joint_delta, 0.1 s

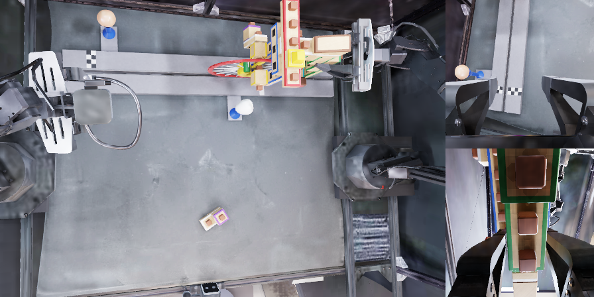R joints -78 -12 45 86 74 54, 238 -192 264, -2 98 -21, -100 -4 -8, 31. L joints 32 -48 44 0 58 30, 131 270 248, 30 -50 -81, -95 -12 -28, 50. Camera -4 197 870, 7 -27 -96, -2 -96 27

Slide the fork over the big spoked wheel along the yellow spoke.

R502511503505498481469 L500500500500500500501
